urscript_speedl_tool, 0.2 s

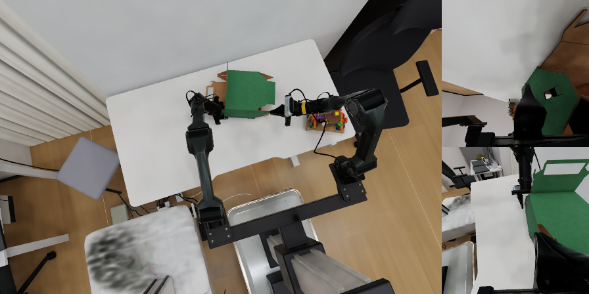R 248 1087 395, -85 53 5, 6 1 100, 0. L 27 1204 429, 59 81 2, -6 2 100, 39. Camera 1255, 0 98 21, 100 0 0

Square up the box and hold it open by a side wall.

speedl(in_tool([0.000, 0.000, 0.000, 0.00, 0.00, 0.00]), a=5) # right
rq_move(255) # right
speedl(in_tool([0.001, 0.000, -0.002, 0.00, 0.00, 0.00]), a=5) # left
rq_move(255) # left
